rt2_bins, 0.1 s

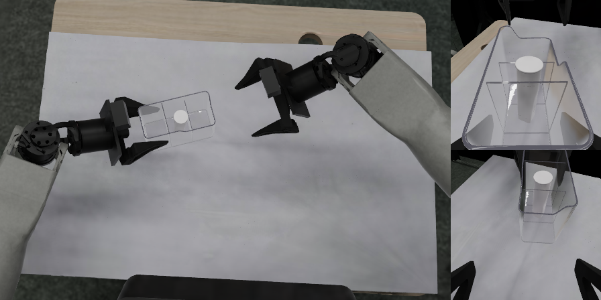R 502 -19 157, -30 80 -52, 93 36 1, 89. L 470 147 131, 28 -89 -35, -96 -29 0, 62. Camera 147 9 1272, 24 1 -97, 4 -100 0

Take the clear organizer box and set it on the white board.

0 128 128 128 132 130 126 1 128 125 129 128 128 127 98
